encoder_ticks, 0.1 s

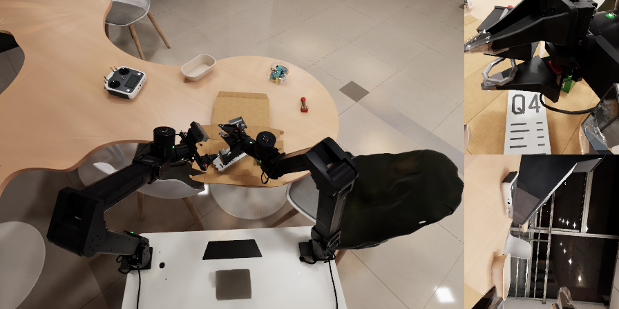R joints 33 107 46 62 -18 -93, 394 18 170, 61 79 -2, 1 2 100, 42. L joints -24 79 43 9 34 19, 330 60 164, 44 -80 -41, -88 -48 1, 78. Camera -145 12 875, 53 -3 -85, -5 -100 1
2429,3268,2570,2749,1845,995,42,1774,2949,2535,2149,2439,2260,78

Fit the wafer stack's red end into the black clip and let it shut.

2430,3266,2570,2755,1848,996,33,1775,2951,2534,2145,2439,2263,79
